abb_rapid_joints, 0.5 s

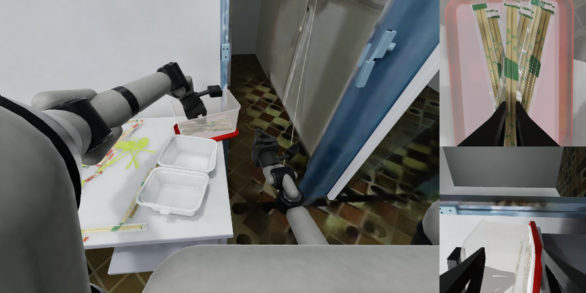R joints 22 11 -16 -115 87 -1 -3, 565 -65 42, 97 23 6, 6 2 -100, 52. L joints -54 25 -46 -67 2 35 -62, 638 126 54, 14 -35 -93, -95 -31 -2, 9. Torso joints 689. Base. Camera 64 58 510, 70 1 -72, 1 -100 -1
T_ROB_R: MoveAbsJ [22.5,10.5,-16.1,-115.3,86.8,-0.9,-2.7], vmax, fine, tool0;
T_ROB_R: g_MoveTo 51.7;
T_ROB_L: MoveAbsJ [-53.8,24.6,-46.3,-66.7,1.8,35.3,-62.1], vmax, fine, tool0;
T_ROB_L: g_MoveTo 9.0;
Set_torso [689.1];
Set_base [0.0,0.0,0.0];

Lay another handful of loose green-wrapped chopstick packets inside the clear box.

T_ROB_R: g_MoveTo 52.3;
T_ROB_L: MoveAbsJ [-53.4,24.2,-46.0,-66.1,1.4,34.7,-62.0], vmax, fine, tool0;
T_ROB_L: g_MoveTo 0.0;
